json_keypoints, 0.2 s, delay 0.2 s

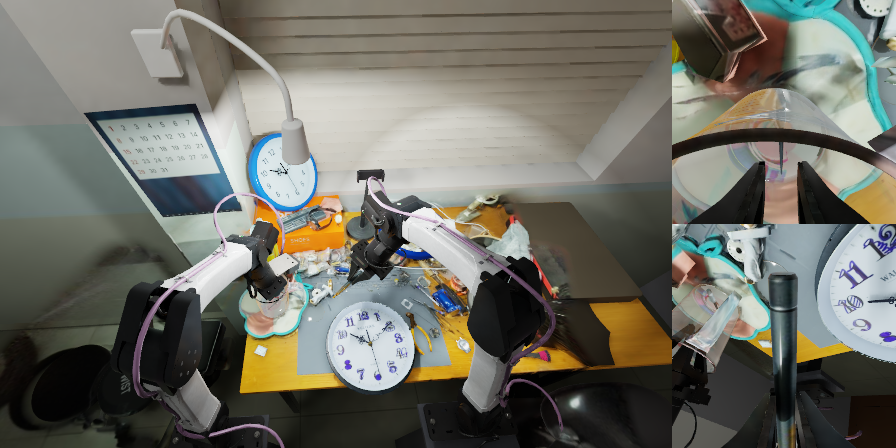R 293 -39 184, -17 53 -83, -71 -65 -28, 9. L 324 178 82, 10 -11 -99, -71 -71 1, 16. Camera -66 27 822, 65 -4 -76, -6 -100 0
{"right": {"points": [312.9, -102.5, 283.3, 303.0, -29.2, 187.7, 282.4, -48.2, 179.6]}, "left": {"points": [312.7, 190.8, 200.7, 311.3, 165.1, 82.1, 337.1, 190.7, 81.8]}}

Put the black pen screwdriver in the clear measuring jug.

{"right": {"points": [313.1, -102.4, 283.3, 302.3, -29.9, 187.3, 283.6, -47.3, 180.0]}, "left": {"points": [284.5, 188.7, 296.4, 296.2, 154.3, 180.6, 321.7, 179.7, 181.2]}}
